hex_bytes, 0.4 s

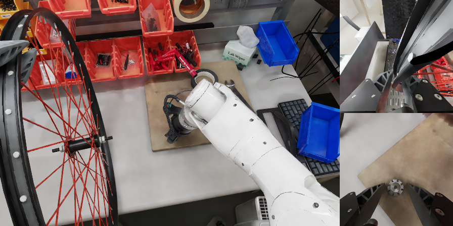R 21 733 338, -29 94 19, 55 0 84, 50. L -184 205 207, 58 -1 82, 0 100 1, 13. Camera 771, 0 87 49, 100 0 0

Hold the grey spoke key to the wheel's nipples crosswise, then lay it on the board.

8048017FB800800800671800800800800800800FFF
